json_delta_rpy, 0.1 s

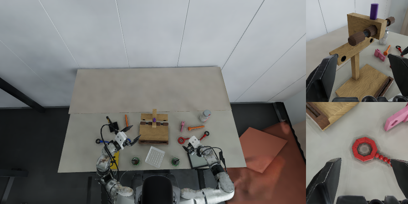R 302 -198 56, 50 51 -70, 71 -70 -1, 61. L 312 115 267, 68 -71 -15, -72 -69 -4, 61. Camera 78 22 1104, 44 1 -90, 3 -100 1

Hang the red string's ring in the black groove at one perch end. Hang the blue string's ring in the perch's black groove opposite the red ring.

{"left": {"position": {"x": -1.8, "y": 6.7, "z": -10.9}, "rotation": {"roll": 1.6, "pitch": 1.5, "yaw": -0.3}, "grip": 0.76}}
